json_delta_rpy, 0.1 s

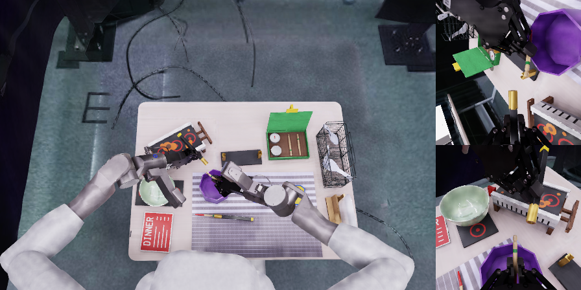R 384 -22 111, 39 72 -58, 87 -50 -3, 5. L 450 39 165, 34 -72 -60, -24 55 -80, 11. Camera 74 -17 1281, 35 -1 -94, -1 -100 1

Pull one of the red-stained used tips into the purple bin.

{"right": {"position": {"x": -1.6, "y": 0.3, "z": -8.9}, "grip": 0.00}, "left": {"grip": 0.00}}
